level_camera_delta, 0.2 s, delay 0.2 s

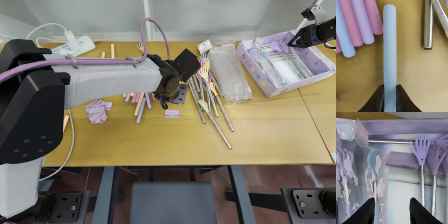R 493 403 501, -19 85 48, 95 3 32, 35. L 22 500 319, 11 92 38, 97 -2 -24, 11. Camera 530, 1 89 45, 100 -1 0

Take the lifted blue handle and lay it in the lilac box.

R362486456481510534501 L549411517497483448489
